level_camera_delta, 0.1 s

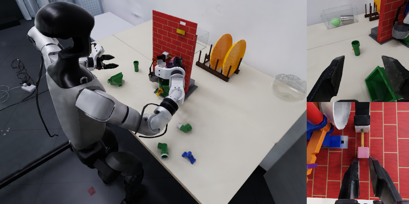R 102 498 737, 8 2 100, 1 -100 2, 13. L -193 564 832, 85 26 46, 44 13 -89, 60. Camera 683, 0 72 70, 100 0 0

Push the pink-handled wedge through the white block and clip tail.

R500500499500500500487 L500500500500500500501
